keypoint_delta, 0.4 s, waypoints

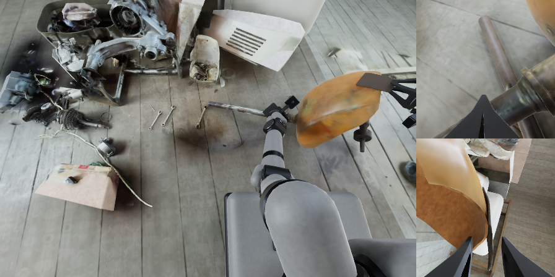R 574 497 399, -70 26 67, -30 -95 5, 29. L 326 807 502, 42 65 63, 65 27 -71, 0. Camera 909, -1 91 41, 100 2 0

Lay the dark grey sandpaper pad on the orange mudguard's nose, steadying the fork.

R517495485499501500497492499 L499502500499506494499507494
